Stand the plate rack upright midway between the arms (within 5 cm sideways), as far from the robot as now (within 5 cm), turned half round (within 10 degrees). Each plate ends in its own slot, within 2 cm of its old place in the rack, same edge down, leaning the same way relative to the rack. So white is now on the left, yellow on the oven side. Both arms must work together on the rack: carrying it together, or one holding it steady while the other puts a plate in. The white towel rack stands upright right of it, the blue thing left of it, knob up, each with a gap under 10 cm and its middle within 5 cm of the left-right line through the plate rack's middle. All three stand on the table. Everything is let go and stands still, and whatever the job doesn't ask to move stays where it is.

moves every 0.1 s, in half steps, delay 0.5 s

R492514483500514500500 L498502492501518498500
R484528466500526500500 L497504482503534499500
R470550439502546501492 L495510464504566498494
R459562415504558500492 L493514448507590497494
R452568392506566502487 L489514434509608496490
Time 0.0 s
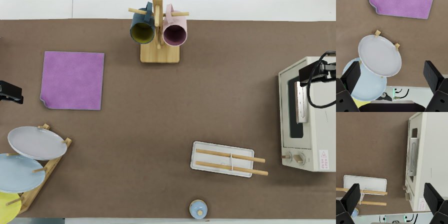C583 R589621278505600497600495499087e597580166 L398639269502599489600499507088e396578157

R451570379506568502494 L487514423512616496495
R454572374506570502490 L486516418514618497491
R457574376506572502495 L484518417514620497500
R458576379508572503490 L486522418515620498491
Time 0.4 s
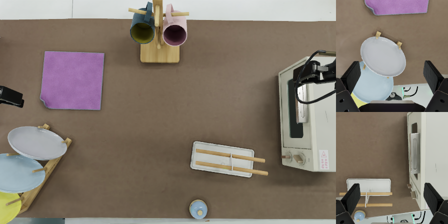C583 R587626276505600496599494485083e597579163 L398640267502599489599497487084e396577155

R459578382508572503494 L487524419514620497500
R459576385508572503489 L489526420514620497492
R461576386508572503494 L489526420511622497495
R462574388508572503490 L490528418511622497491
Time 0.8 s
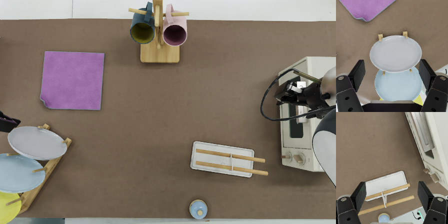C583 R579636263504600495588494453071e597576150 L397642259500600492575494434075e396576145

R463572389508572503495 L490530418508622498495
R466574393508570503491 L492532419508622498491
R468576397509570501495 L492532419507622500495
R475584409509572501490 L493532420508622498491
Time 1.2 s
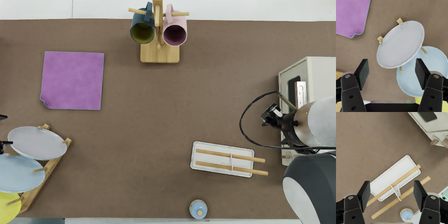C583 R572647249503600495565494424061e596575135 L395646249500600496523496403066e395575132

R481592417510576499494 L495534419508622498495
R495586440510570499491 L495534421508622498490
R504576460510564499500 L495536421507622497495
R511546479509544501500 L498530432508604495493
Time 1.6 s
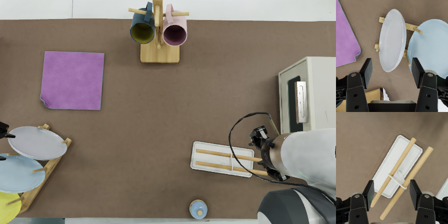C583 R564659235501600495535495406051e595577123 L393650239500600496462497408056e391577121

R514520490506526502500 L500526443508586495500e398552433
R511502493506514502500 L503516462509554496500e413544450
R509494496506508502500 L508508476508532495500
R506492494506506502500 L510502485507518497500
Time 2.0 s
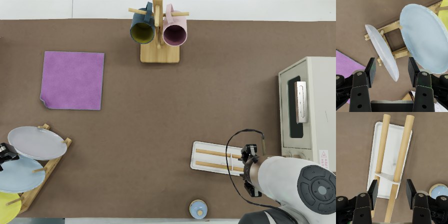C583 R559673224501600497501497400041e593579114 L391655228499600496415497447047e384580112

R506492494506506502500 L504500490506510499500
R506494494506506502500 L501500491504508500500
R506496494 L500500493504506500500
R505498496 L502500494506506499500
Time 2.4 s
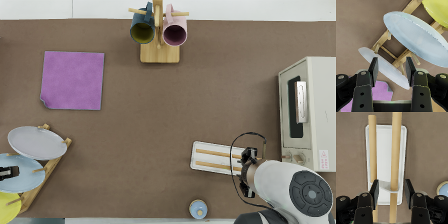C583 R560678223501600497489497401040e591580112 L390659222499600497402498482042e376584105

L503498495
hold
R498502503
R496502502
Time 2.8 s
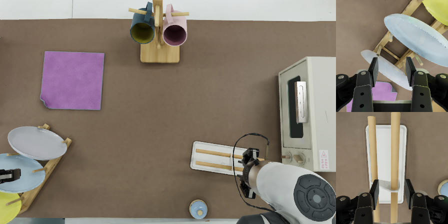C583 R560677222500600499486499401040e591581110 L391659221499600498401499487042e372586103

R496502502
R496502502 L500502504
R496502502
R496502502
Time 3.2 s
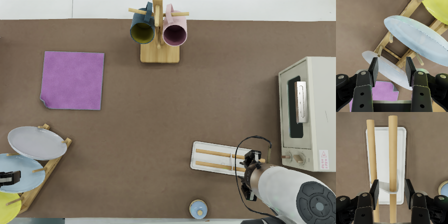C583 R561677222500600501485501401040e590582107 L391659220500600500401500490042e370587102

R496502502
R496502502
R496502502
R496502502
R498502503
R498502503
R498500503
R498498503
R498496503
R499496502
